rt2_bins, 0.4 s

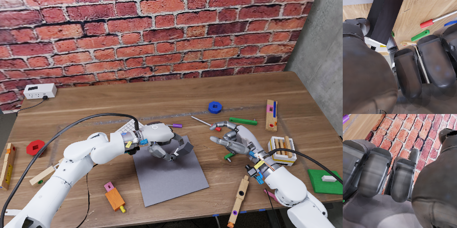R 478 -141 222, 25 97 -8, -93 26 25, 38, tips -60 -142 231, -56 -188 232, -26 -147 132, -5 -150 127, 11 -158 120. L 488 -23 116, -10 -39 -92, 73 -66 19, 25, tips -71 151 216, -71 184 216, -34 149 120, -14 153 120, 4 157 115. Camera 41 66 873, 64 -10 -76, -15 -99 0

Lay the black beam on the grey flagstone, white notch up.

0 128 129 130 128 127 128 147 128 128 128 128 128 128 128 128 128 128 128 128 128 128 128 132 133 119 158 89 98 255 128 128 128 128 128 128 128 128 128 128 128 128 128 128 128
